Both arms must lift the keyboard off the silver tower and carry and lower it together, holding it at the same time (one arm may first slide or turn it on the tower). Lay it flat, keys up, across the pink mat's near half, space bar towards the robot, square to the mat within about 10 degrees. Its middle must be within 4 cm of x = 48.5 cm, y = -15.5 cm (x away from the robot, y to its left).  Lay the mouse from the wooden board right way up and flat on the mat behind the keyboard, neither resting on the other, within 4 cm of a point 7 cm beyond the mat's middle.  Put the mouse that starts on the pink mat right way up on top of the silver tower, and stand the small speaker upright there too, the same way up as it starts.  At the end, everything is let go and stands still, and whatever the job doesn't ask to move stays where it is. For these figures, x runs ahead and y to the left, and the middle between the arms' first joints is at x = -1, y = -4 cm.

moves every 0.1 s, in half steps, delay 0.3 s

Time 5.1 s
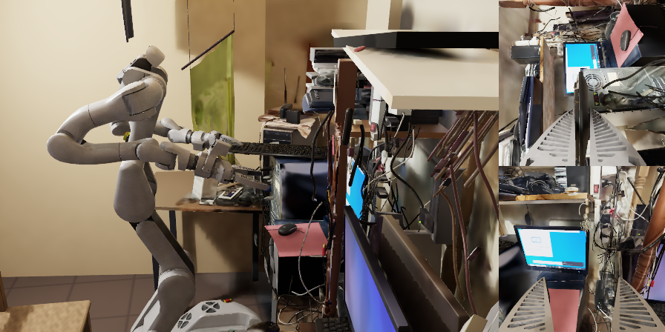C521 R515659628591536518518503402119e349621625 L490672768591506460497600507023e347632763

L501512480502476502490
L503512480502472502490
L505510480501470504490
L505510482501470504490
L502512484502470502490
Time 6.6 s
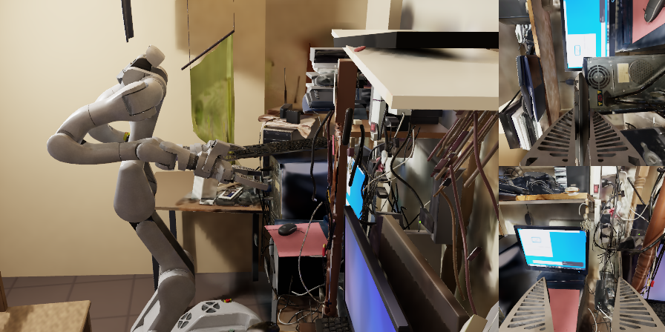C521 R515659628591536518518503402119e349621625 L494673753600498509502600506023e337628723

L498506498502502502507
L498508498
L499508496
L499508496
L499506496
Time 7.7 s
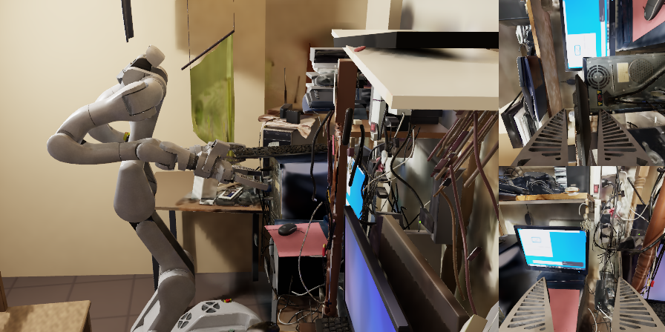C521 R515659628591536518518503402119e349621625 L494674752600497509502600508055e337628727

L491500547500500500505
L487496575e492494568
L485496591e492492582
L495490576499500510540
L509482548495500521540
L517470525492502525524
L518468517492502525505
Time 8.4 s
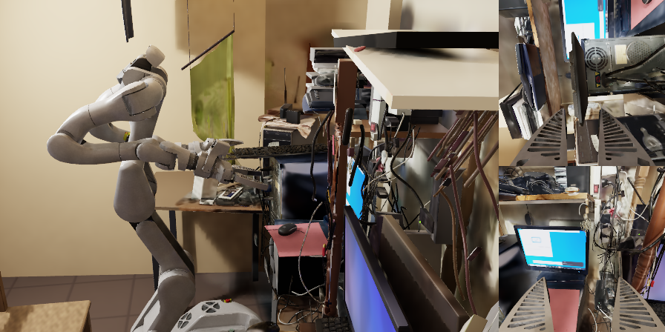C521 R515659628591536518518503402119e349621625 L490674769600499509500600508067e336627736

L519468507493502523500
L520468503493502523500
L522468499493500521500
L525466494493500519500
L526470475494502513500
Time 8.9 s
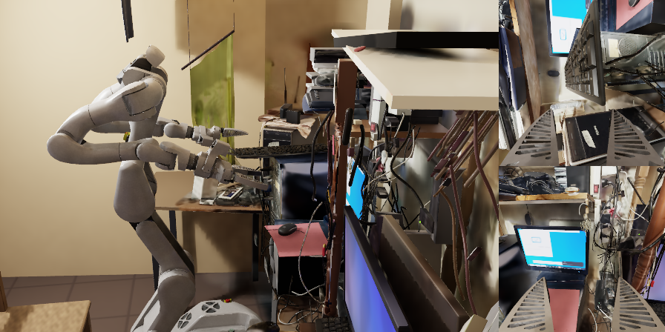C521 R515659628591536518518503402119e349621625 L494670775596526507474597501098e334624744

L526474457497504510500
L526482435495510503500
L525486427498516500500
L524492419500520498500
L527492413500522498500
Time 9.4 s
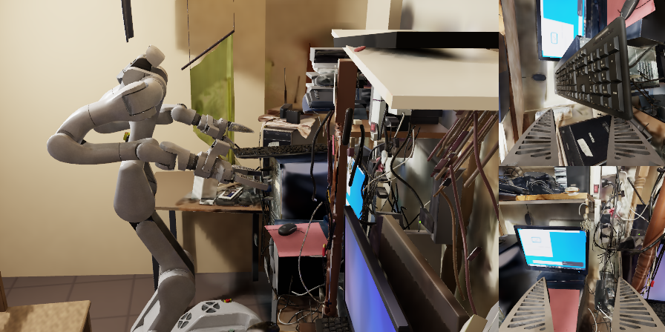C521 R515659628591536518518503402119e349621625 L499665767592538503462592499098e338627751

L533494414500522498500
L536494416500520498500
L540494421500520498500
L543492423500520498500e560538543
L551490427500518498500e571542543
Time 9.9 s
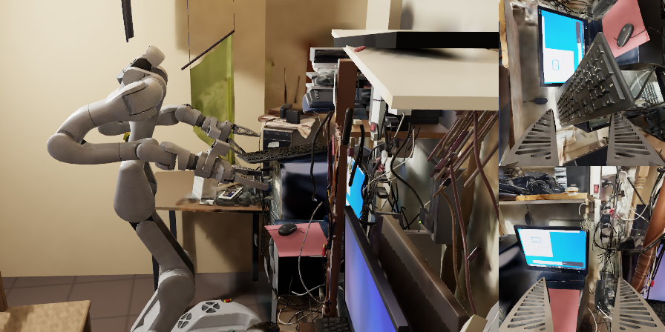C521 R515659628591536518518503402119e349621625 L506665747591539487462592505098e345633757

L554490431500516498500
L559490438500516498500
L563490442500514498500
L562486450498512498500
L556486462499508496500
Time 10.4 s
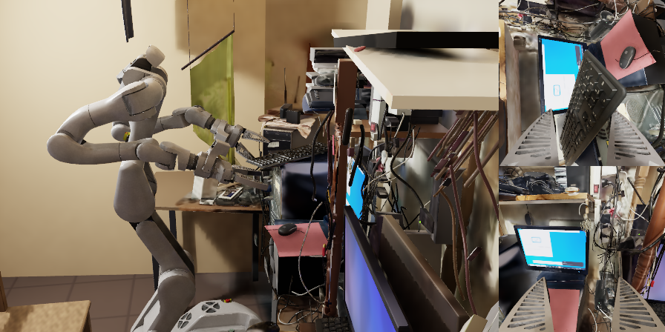C521 R515659628591536518518503402119e349621625 L517666728587539472462592512098e361643765

L542488472498506498500
L531492482
L517492492
L508492499
L504496503
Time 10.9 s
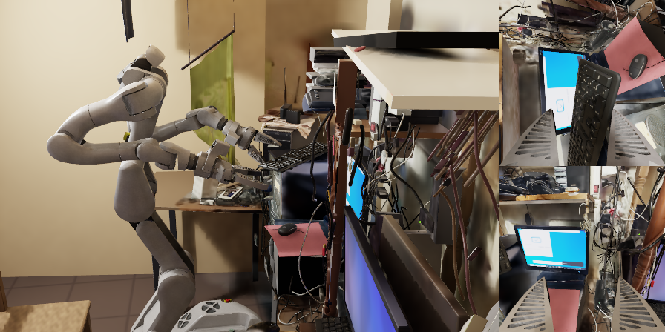C521 R515659628591536518518503402119e349621625 L528665718585539465464592515099e376650768

L504496503
L504496503
L504496503
L502496500
hold
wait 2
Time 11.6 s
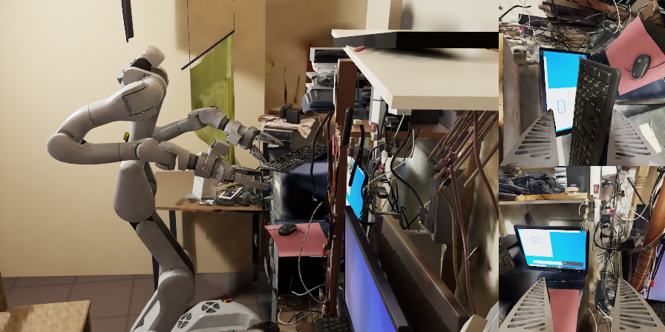C521 R515659628591536518518503402119e349621625 L529665718585539465464592515099e378650768

L497504495495510493500
L493508493492518489500
L482526487490528488500
L476530482488534486500
L474536484486536484500
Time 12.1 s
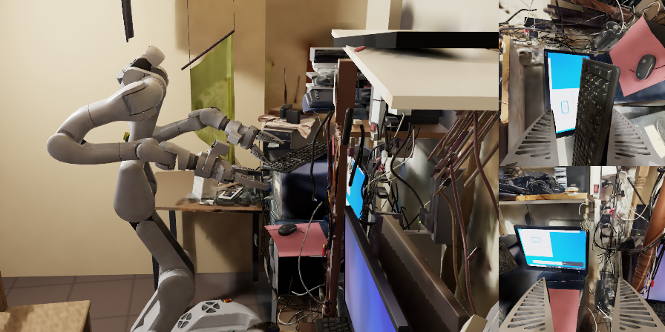C521 R515659628591536518518503402119e349621625 L530664718585533460470594513099e378648771

L476534484486536484500
L480526485486534484460
L484520486486534484460
L488522484490532486475
L494518485492528487500
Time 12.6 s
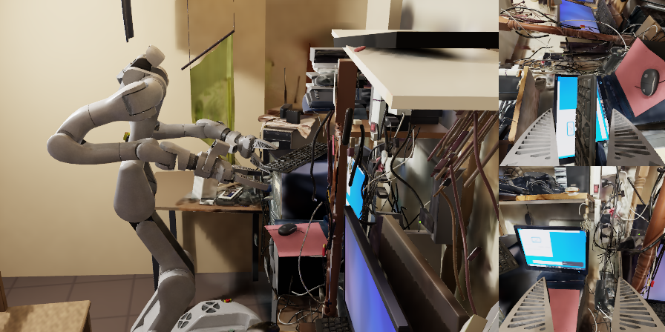C521 R515659628591536518518503402119e349621625 L525670714573513433488599506080e382643780

L512510473495516491500
L530504462498506498500
L520498473498502500460
L511500495500500500460
L502504502502500500463
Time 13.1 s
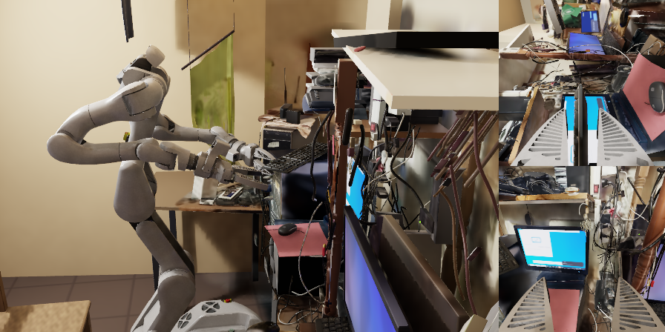C521 R515659628591536518518503402119e349621625 L526674706560502420497600501054e396644784

L500502500500500500476
L500500500500500500476
L500500500500500500476
L500492500498500502490
L500486500493500503490
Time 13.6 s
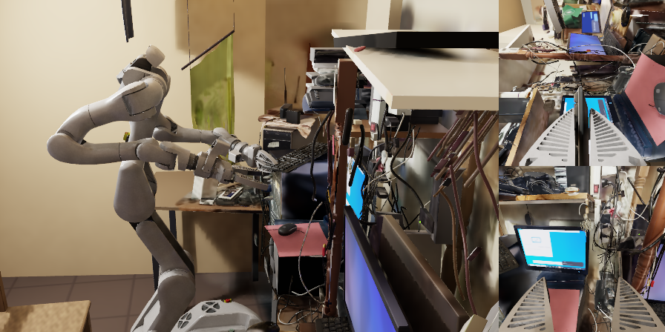C521 R515659628591536518518503402119e349621625 L527674706560502420498600501024e398645783

L499488496495492503490
L499496494498486502490
L498496488498478500490
L498498486498474500490
L496500485498470502490
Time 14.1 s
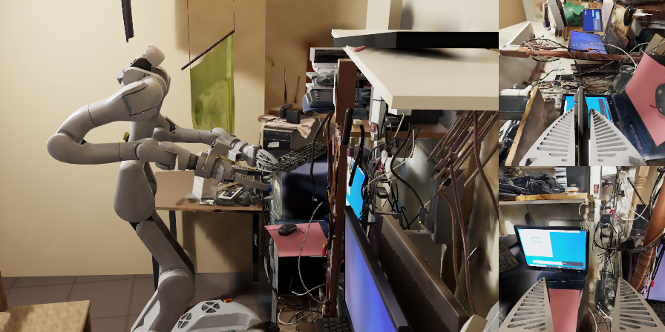C521 R515659628591536518518503402119e349621625 L528673705564502423496600499024e394646780

L499500490498470502490
L499498494498470500490
L499500494498470500490
L509498495496470501490
L519494497496470499490
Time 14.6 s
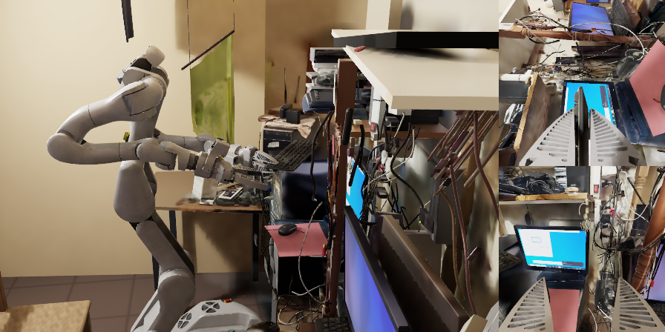C521 R515659628591536518518503402119e349621625 L528673702580502441497600498024e378651766

L531496498498468500490
L539496498498468500490
L538498501500474500490e507514440
L534504505504478501490e513512455
L523508507506484499490
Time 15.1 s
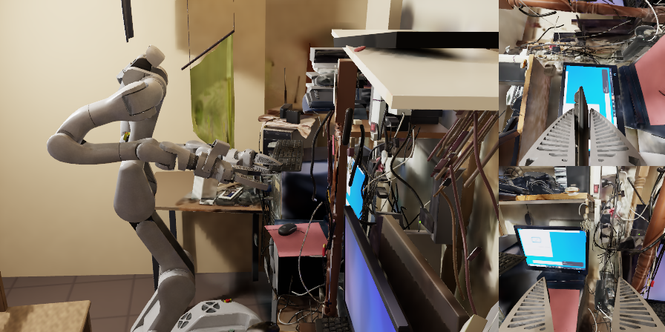C521 R515659628591536518518503402119e349621625 L533673700593501463497600497024e371655749

L518504505504488499490
L510500503502494498532
L504496501500498500532
L502498502500500500528
L500500502500500500506
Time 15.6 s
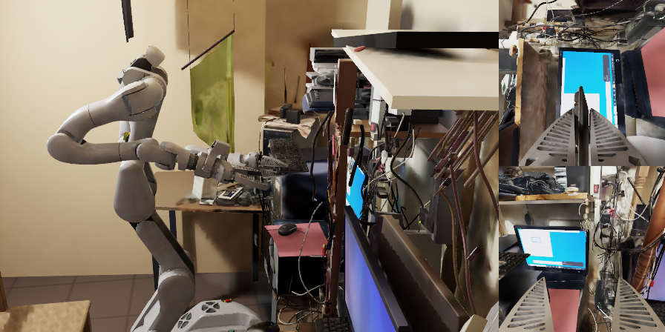C521 R515659628591536518518503402119e349621625 L538674700597502475497600499027e373657740

hold
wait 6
L502500516500508500500
L503500533498514500500
L507498550500526500500
L508502560500534500500
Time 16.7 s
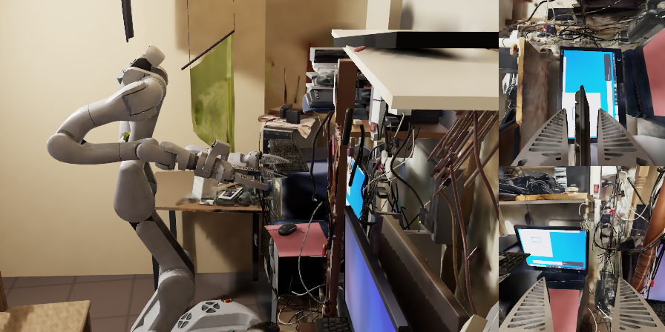C521 R515659628591536518518503402119e349621625 L538674701597502475498600499054e373657741

L505500535502522498460
Re499500490 L502498502502508498460
Re499500490 L499498492500502500464
L501498492500502500473
L501498492500502500473
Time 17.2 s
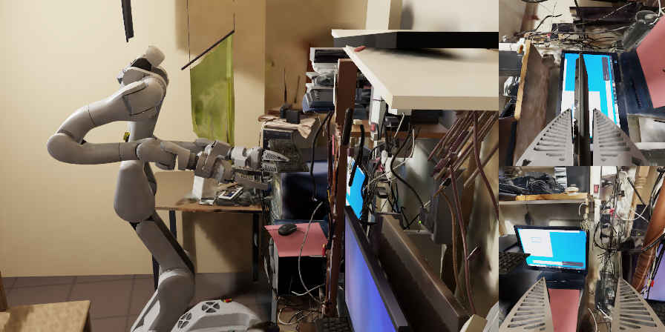C521 R515659628591536518518503402119e349621625 L540674713591502459498600499027e379655759

L501498492498502500473
R506518513497496504466 L499492494494502501490
R512536528497490506466 L499486496488500500490
R521560550495482509485 L505490497492494499490
R525574564494476511500 L510496497496488499490
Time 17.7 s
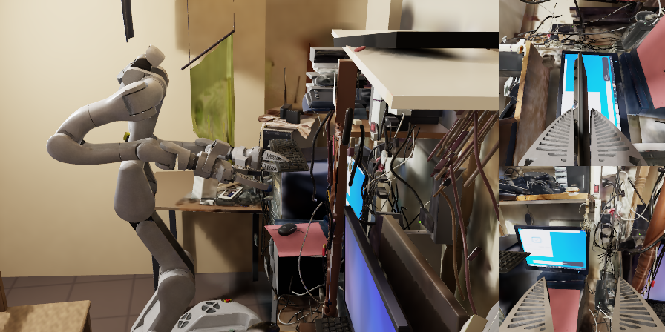C521 R515660628591537519519503402101e350624623 L540674713591501458498600497027e379655758

R528578571494474513500 L518502505500480500490
R530578571494474513500 L524500514500474500490
R532576571492474511500 L524502518504474501490
R530576571492474511500 L519506519508478501490
R530576571492474513500 L514506518506484501490
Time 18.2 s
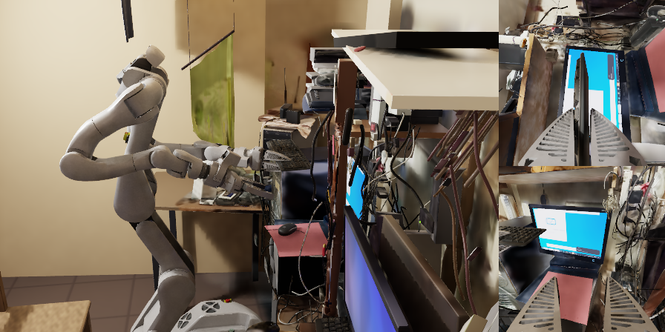C521 R519676640583546531534501406084e360637616 L542673712594499466498600494027e378657752

R531578567492476513500 L510504516504490501490
R533576565492476511500 L505502511504494501530
R531576565492474511500 L503502508502496500529
R533576565492474513500 L501500506502498500526
R533576563490476513500 L501502506502498500506
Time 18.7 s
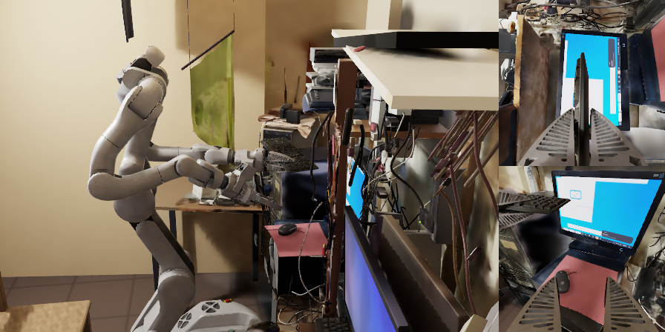C521 R526697658569558544553501415084e381651608 L546674714598501479498600497028e378659744

R532566555493480509500 L501502506
R530556545493482507500 L501502508
R522538531495486505500 L499502506
R519524523497490504500 L499502504
R508512513498494502500
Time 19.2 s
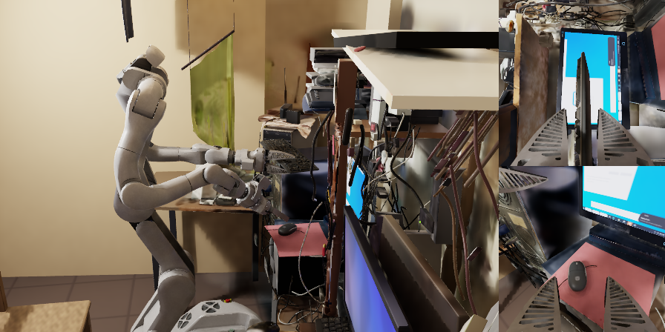C521 R531717674552567553569504428084e403659605 L546674714598501479498600497054e378659743

R503502507
R499500504
R499500504
R497500506
R497500504
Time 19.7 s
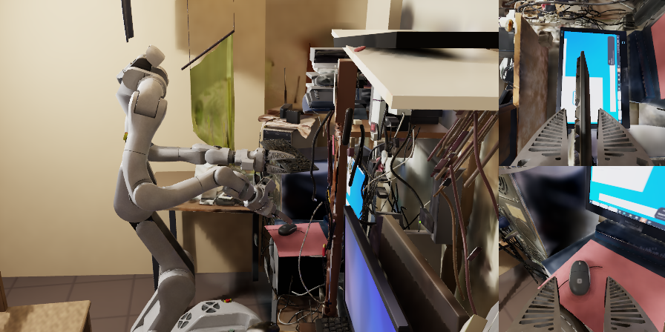C521 R534721677547569554573504431084e411661605 L546674714598501480498600498054e378659743

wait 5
R508518513
R517536525
R530546531
R538550532
R532538527
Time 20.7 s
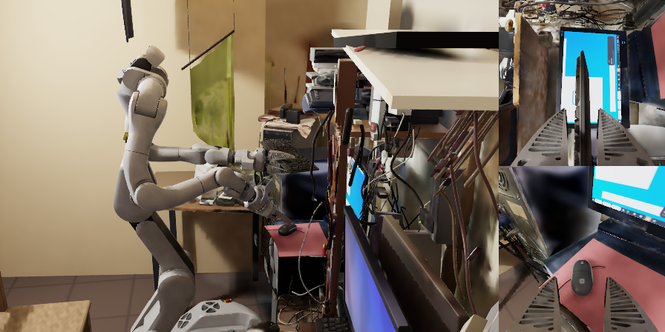C521 R534725680546570555573504432084e413661606 L546674715598501480498600498054e378659743

R531532523
R531536523
R522520515500502498495
R511502506500502498495
R506496501500500500492
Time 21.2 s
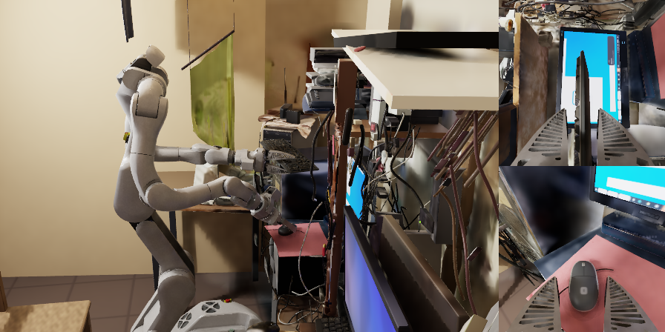C521 R540736686546570554573504432084e418663612 L546674715598501480498600498054e378659743

R504498501500500500492
R502500500500500500492
R498502500500500500492
R500500500500500500492
R500500500502500500492
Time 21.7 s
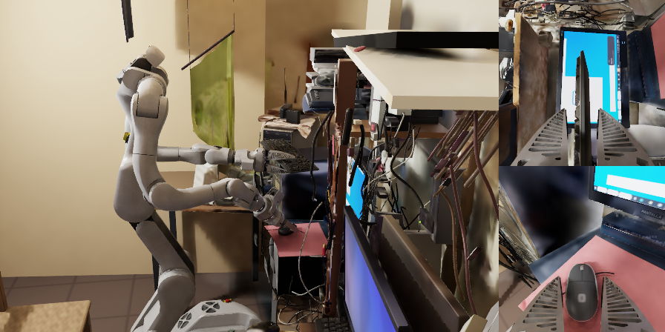C521 R542737687547570554573504432071e420663614 L546674715598501480498600498054e378659743

R500500500502500500492
R500500500500500500492
R498500498500502500495
R498500498500502500495
R500476498500500500506
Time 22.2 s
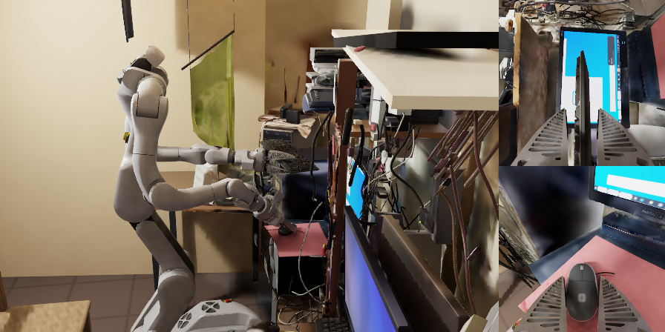C521 R542737688547570555573504432058e420663614 L546674715598501480498600498054e378659743

R503450496
R502414498
R502392500
R502428500
R504472499
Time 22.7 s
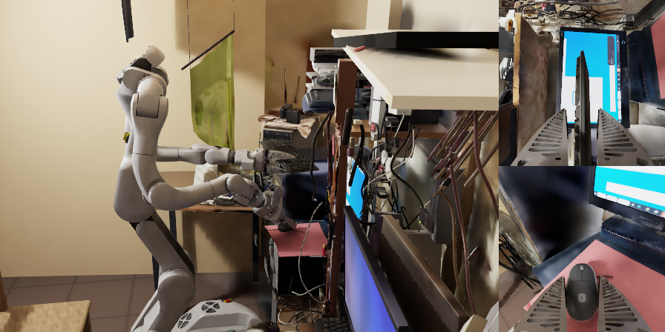C521 R542728687547570554573504432058e420663613 L546674715598501480498600498054e378659743

R502496498
R502496498
R502496498
R502496500
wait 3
R503476490502502498500 L479498503500500500505
R505452480505506495500 L458496508500500500505
R500428470505508493500 L432496512
R497416463507508493500 L413496512
